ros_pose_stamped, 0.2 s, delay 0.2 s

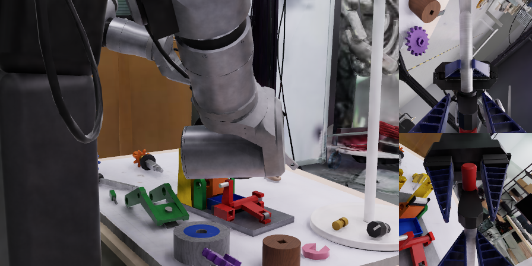R 279 -114 186, 58 81 -8, 60 -36 72, 14. L 251 -104 213, -22 -93 -30, 59 -37 72, 43. Camera -261 -909 385, 47 86 -21, 88 -48 0
right_pose: {position: {x: 0.2787, y: -0.1145, z: 0.1861}, orientation: {x: -0.470, y: -0.565, z: -0.677, w: 0.048}}
right_gripper: {position: 0.0138}
left_pose: {position: {x: 0.2508, y: -0.1036, z: 0.2130}, orientation: {x: 0.782, y: 0.194, z: -0.271, w: 0.527}}
left_gripper: {position: 0.0425}

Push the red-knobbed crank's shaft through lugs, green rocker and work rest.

right_pose: {position: {x: 0.2787, y: -0.1145, z: 0.1860}, orientation: {x: -0.470, y: -0.565, z: -0.677, w: 0.048}}
right_gripper: {position: 0.0000}
left_pose: {position: {x: 0.2513, y: -0.1050, z: 0.2131}, orientation: {x: 0.782, y: 0.194, z: -0.271, w: 0.527}}
left_gripper: {position: 0.0000}
